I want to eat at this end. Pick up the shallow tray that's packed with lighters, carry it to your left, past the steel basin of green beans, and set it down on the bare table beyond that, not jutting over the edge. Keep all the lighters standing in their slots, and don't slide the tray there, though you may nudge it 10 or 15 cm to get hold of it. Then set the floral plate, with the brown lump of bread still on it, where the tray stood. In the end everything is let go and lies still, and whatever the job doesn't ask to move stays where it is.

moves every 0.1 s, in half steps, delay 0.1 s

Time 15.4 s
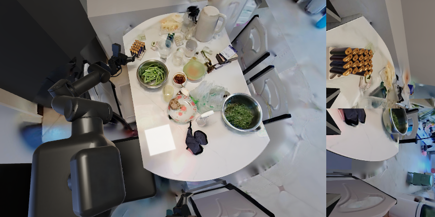C572 R540716202574560530534505406079e433709167 L438743435536540584592500460107e378684321

R481526594520502522460
R482524609524502522460e529512548
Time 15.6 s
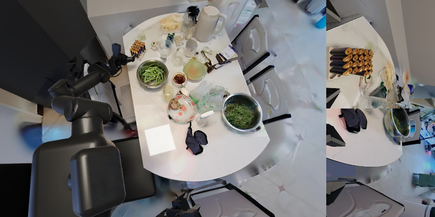C572 R538719212570564533532514406054e435711173 L438743435536540584592500460107e378684321

R480530603523504524470
R478536604523506529486
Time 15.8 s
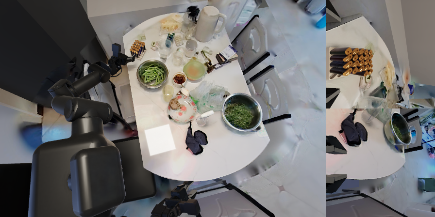C572 R536721222566566537530523407028e437712176 L438743435536540584592500460107e378684321

R475542614524504531500e521504503
R475542609521500528500
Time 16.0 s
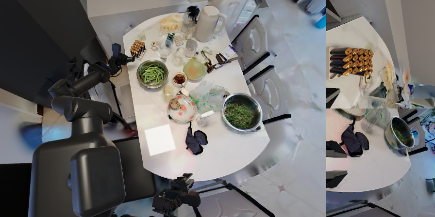C572 R534725233559569542524535409024e439712177 L438743435536540584592500460107e378684321

R473536608521500525500
R472532610522502526500e518502510
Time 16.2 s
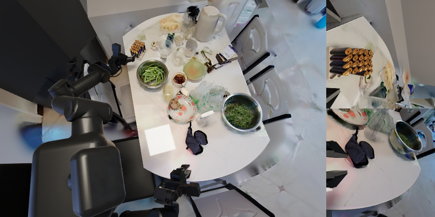C572 R531728244553571547520543412024e441712179 L438743435536540584592500460107e378684321

R472534610522502526500e522504505
R473536608521500525500
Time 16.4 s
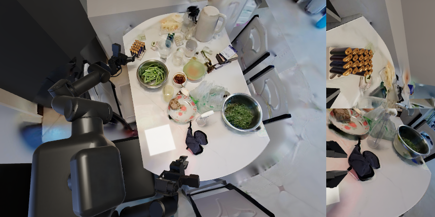C572 R529732255547571552514553416024e442713180 L438743435536540584592500460107e378684321

R470534609520500527500
R474530611521502525500e536502513
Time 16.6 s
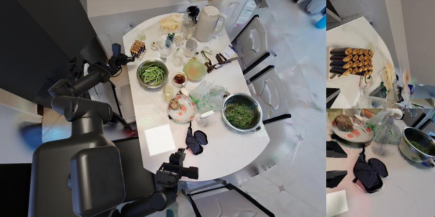C572 R526735266541571558508560420024e445713182 L438743435536540584592500460107e378684321

R475534609519502524500e543502510
R477540606519500524500
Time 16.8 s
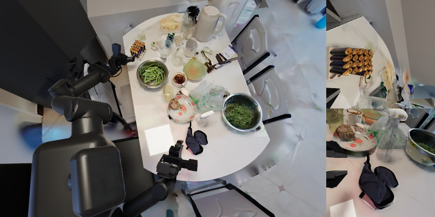C572 R524738277535570562501566425024e448713183 L438743435536540584592500460107e378684321

R482544604521500525500
R493546596519502524500e566496518
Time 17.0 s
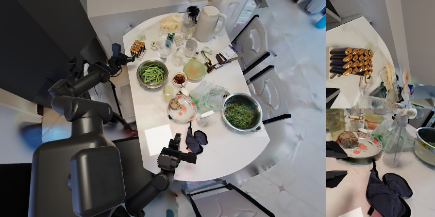C572 R522743288529567568494572431024e453713186 L438743435536540584592500460107e378684321

R501552587516502520500e576492516
R507544563510500515500
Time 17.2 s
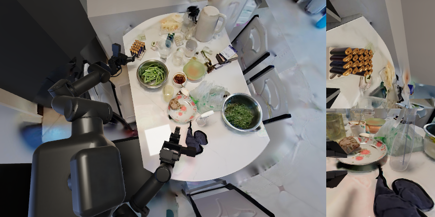C572 R522747298525564573486577437024e459712188 L438743435536540584592500460107e378684321

R508536541508500511500
R506514522506500506500
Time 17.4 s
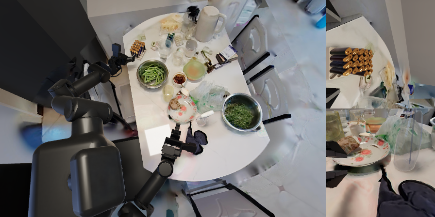C572 R523751302522563575483578440024e464712189 L438743435536540584592500460107e378684321

R502508505e515498497
hold
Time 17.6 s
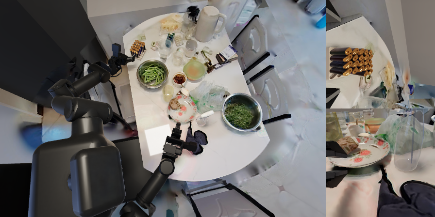C572 R523752303521563575483578440024e465711189 L438743435536540584592500460107e378684321

hold
hold
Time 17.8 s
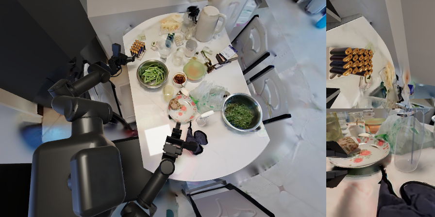C572 R523752303521563575483578440024e466711189 L438743435536540584592500460107e378684321

hold
R502510508
R505520516
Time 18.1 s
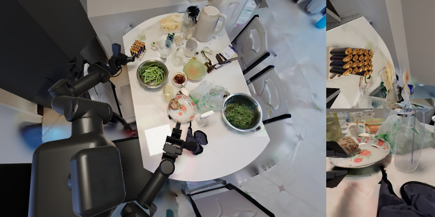C572 R523753303521563575483578440024e467711190 L438743435536540584592500460107e378684321

R508528527
R509532534
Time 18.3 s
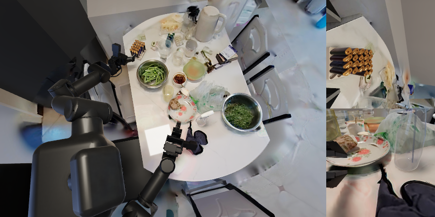C572 R524756307522563575482578440024e471710191 L438743435536540584592500460107e378684321

R509532537
R509530537
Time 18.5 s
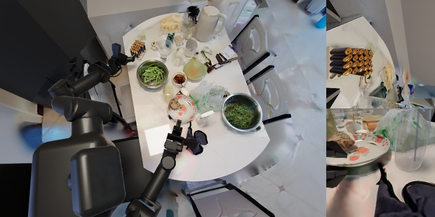C572 R525759309521562575482578440024e475708193 L438743435536540584592500460107e378684321

R509524530
R506518522
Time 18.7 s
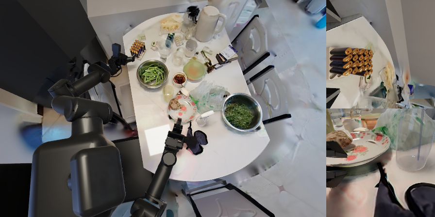C572 R526762313521563575482578440024e481705195 L438743435536540584592500460107e378684321

R503508511
hold
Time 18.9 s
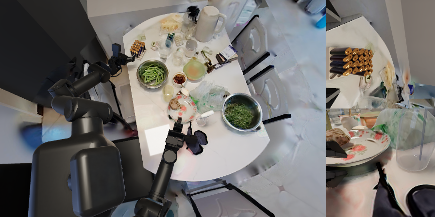C572 R527763314521563575483578440024e483705196 L438743435536540584592500460107e378684321

hold
hold
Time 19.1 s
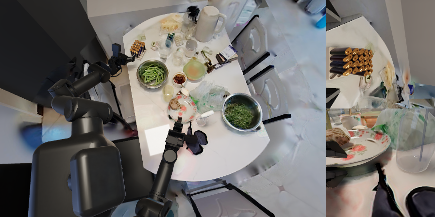C572 R527763314521563575483578440024e484704196 L438743435536540584592500460107e378684321

hold
R499500502500500500475
R499500502500500500475
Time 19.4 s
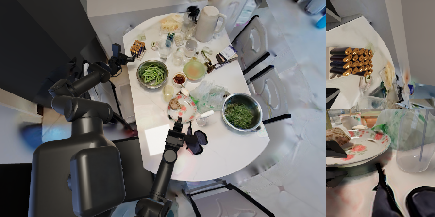C572 R527763314521563575483578439013e484704196 L438743435536540584592500460107e378684321

R499498502500500500486
hold
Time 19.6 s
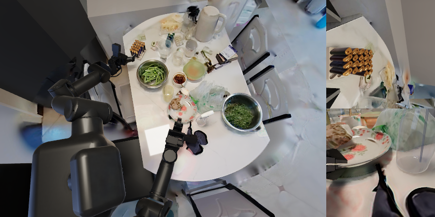C572 R527763314522563575483578440002e484704196 L438743435536540584592500460107e378684321

hold
hold
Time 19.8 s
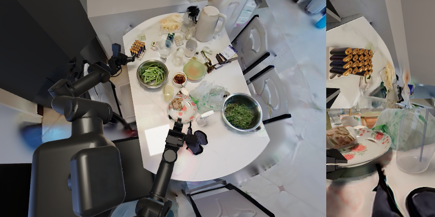C572 R527763314522563575483578440002e484704196 L438743435536540584592500460107e378684321

R498492499
R499484497
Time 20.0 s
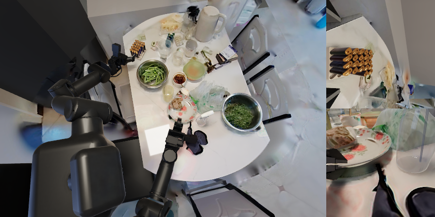C572 R526763314521563574483577439002e484704195 L438743435536540584592500460107e378684321

R498470492
R497460485
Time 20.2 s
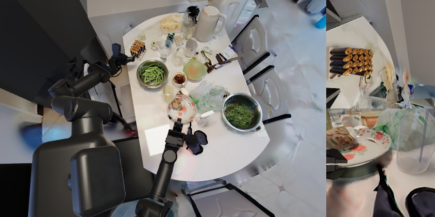C572 R526759312521564574483577438002e484705193 L438743435536540584592500460107e378684321

R498460483e515498465
R498466483e518496467
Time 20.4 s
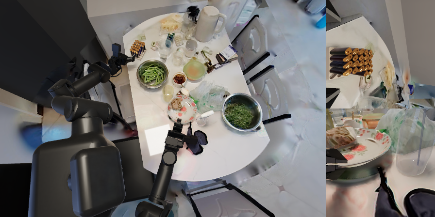C572 R526757311521563574481577439002e484705190 L438743435536540584592500460107e378684321

R499480490
R498488499
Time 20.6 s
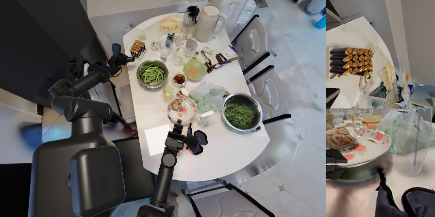C572 R525755309521563574483577439002e486705188 L438743435536540584592500460107e378684321

R499494502
R501496503
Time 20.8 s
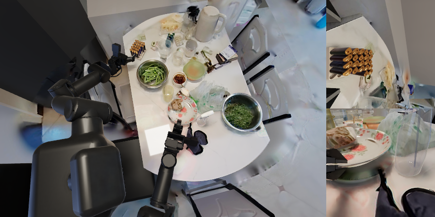C572 R525754309521563574483577439002e486705188 L438743435536540584592500460107e378684321

R501496503
R501496503
R501496503
R501496503
R501496503
R501496503
R501496503
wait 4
R495496484
R490494467500502500498
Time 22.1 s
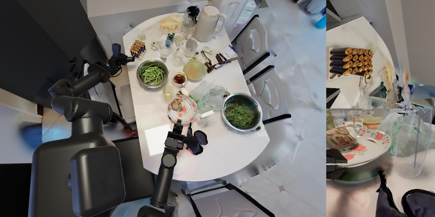C572 R525753309521563575483578440002e485705186 L438743435536540584592500460107e378684321

R485496440498506499498
R479494425
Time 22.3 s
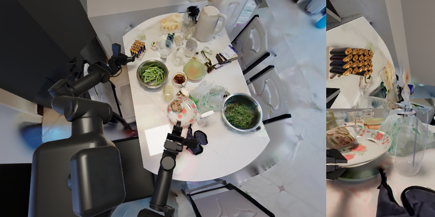C572 R524753304523563574483578440002e484706181 L438743435536540584592500460107e378684321

R472496405499506502498
R470496392499508502498
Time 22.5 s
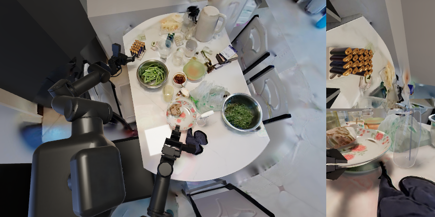C572 R521752295524563574481578440002e481706172 L438743435536540584592500460107e378684321

R466500386499508502498
R464502387500508500498
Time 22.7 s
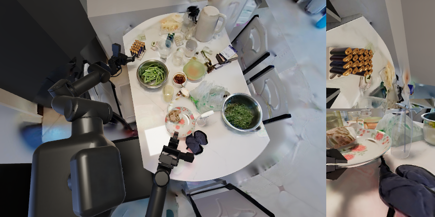C572 R518751283526563573479578440002e477706161 L438743435536540584592500460107e378684321

R465504385500508500498
R464504387499506502498
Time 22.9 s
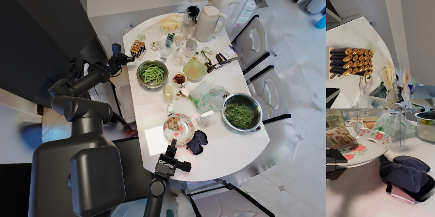C572 R514751269529563573478578441002e472702148 L438743435536540584592500460107e378684321

R466502386499506502498
R466502386499508502498e443452408
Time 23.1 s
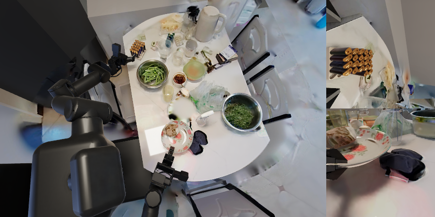C572 R511751258530562572476578442002e467698138 L438743435536540584592500460107e378684321

R465506385497508501498e443444412
R462508386499508502498
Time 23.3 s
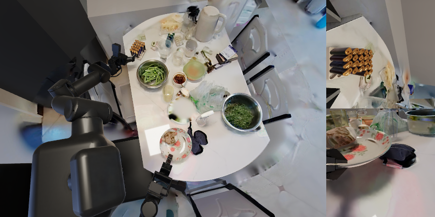C572 R508751249532562571475578443002e463693132 L438743435536540584592500460107e378684321

R469520399
R471532411
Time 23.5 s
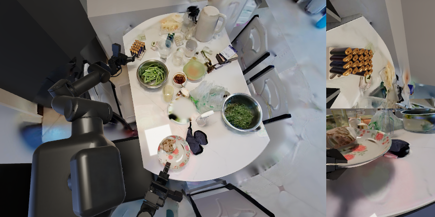C572 R505752239533562571474579444002e460687124 L438743435536540584592500460107e378684321

R483544448
R494554478
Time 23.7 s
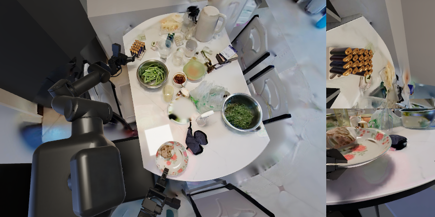C572 R504756233533562571474578443002e459684122 L438743435536540584592500460107e378684321

R497542496
R496532498
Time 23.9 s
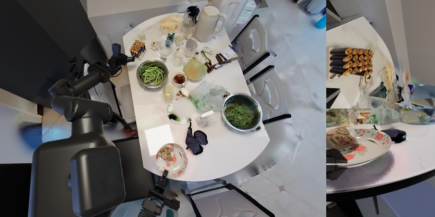C572 R503761232533563571473578443002e459685122 L438743435536540584592500460107e378684321

R499516497e489510508
R498508499e489506503
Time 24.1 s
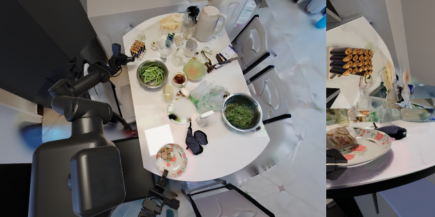C572 R503762233533562571474578443002e458686123 L438743435536540584592500460107e378684321

R500504496
R500504496
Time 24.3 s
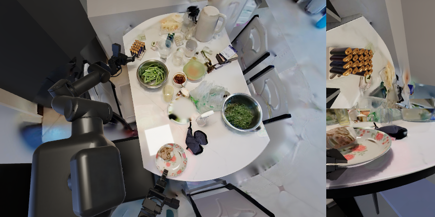C572 R503762233533562571473578444002e458686123 L438743435536540584592500460107e378684321

R497504496
R497504496
R497504496
R498504495
R497504496
R499502497
R499504497
R499504497
R499502497
R498502495497502501522
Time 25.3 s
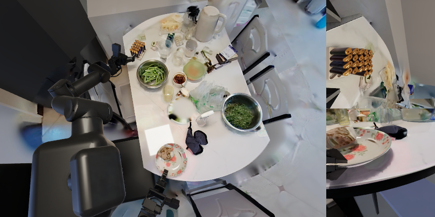C572 R503762233533562571474578443002e457686123 L438743435536540584592500460107e378684321

R498502495497502501522
R497502496498500499517
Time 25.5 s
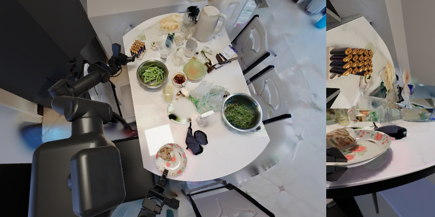C572 R503762233533563570473578443019e457686123 L438743435536540584592500460107e378684321

R498502495498500499505
R493494487
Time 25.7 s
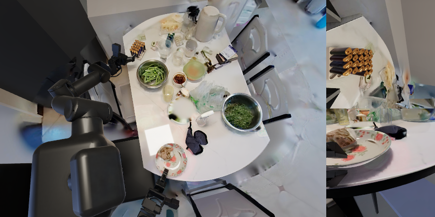C572 R503762232534563570474578443023e457686123 L438743435536540584592500460107e378684321

R491488479
R485476465
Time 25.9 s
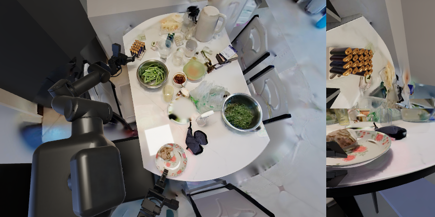C572 R502760230534563570474578443023e457683121 L438743435536540584592500460107e378684321

R479466455
R477458451
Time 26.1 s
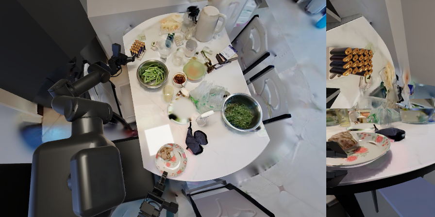C572 R501757226534563570474578443023e457678118 L438743435536540584592500460107e378684321

R476452453
R480462462
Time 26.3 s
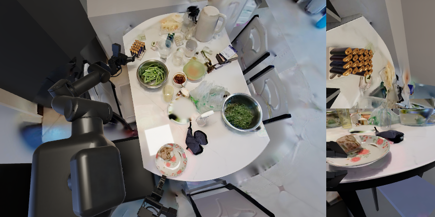C572 R499752222534563570474578443023e458672114 L438743435536540584592500460107e378684321

R483474473
R491488484
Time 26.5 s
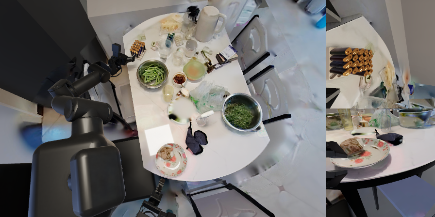C572 R497748219534563570474578443023e459667112 L438743435536540584592500460107e378684321

R495498493
R499502497
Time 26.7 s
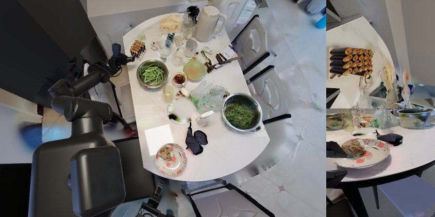C572 R497748219534563570473578443023e460665111 L438743435536540584592500460107e378684321

hold
hold
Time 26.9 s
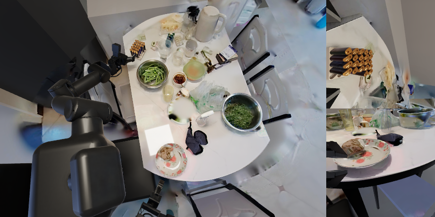C572 R497748219534563570473578443023e460665111 L438743435536540584592500460107e378684321

hold
hold
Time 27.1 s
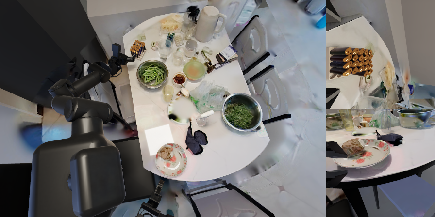C572 R497748219534563570473578443023e460665111 L438743435536540584592500460107e378684321

hold
hold
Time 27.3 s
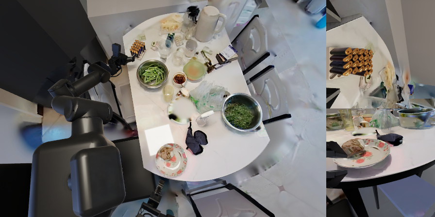C572 R497748219534563570473578443023e460665111 L438743435536540584592500460107e378684321

hold
hold
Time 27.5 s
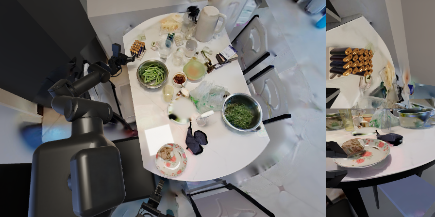C572 R497748218534563570473578443023e460665111 L438743435536540584592500460107e378684321

hold
hold
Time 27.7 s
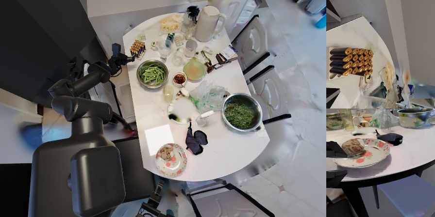C572 R497748218534563570473578443023e460665111 L438743435536540584592500460107e378684321

hold
hold
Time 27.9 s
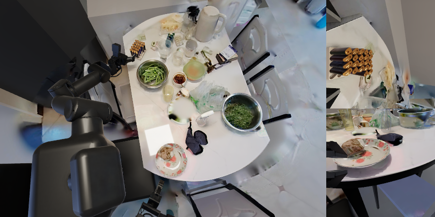C572 R497748218534563570473578443023e460665111 L438743435536540584592500460107e378684321

done
